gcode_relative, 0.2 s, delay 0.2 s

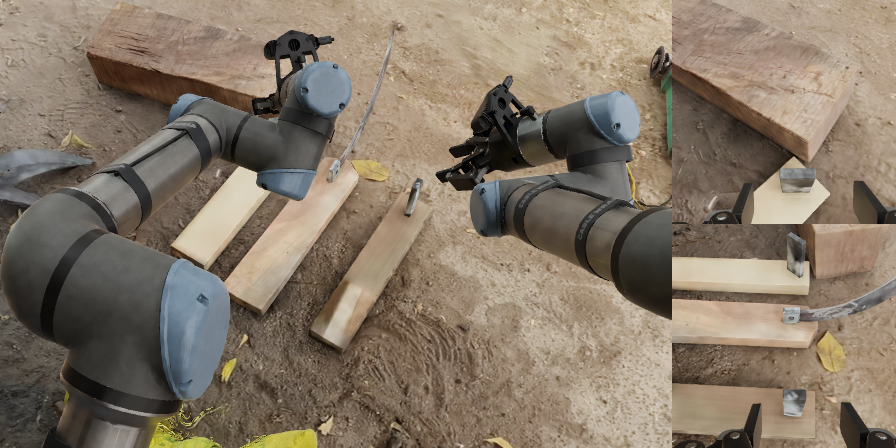R 705 -287 214, 33 54 -77, 87 -50 2, 56. L 842 -12 205, 61 17 -78, 26 -96 0, 69. Camera -18 -7 1160, 54 -8 -84, -4 -100 7

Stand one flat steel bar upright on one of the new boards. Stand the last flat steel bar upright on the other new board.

T1 G91 G1 X0.0 Y0.0 Z0.0 A0.0 B0.0 C0.0 S55.6
T2 G91 G1 X0.0 Y0.0 Z0.0 A0.0 B0.0 C0.0 S69.2
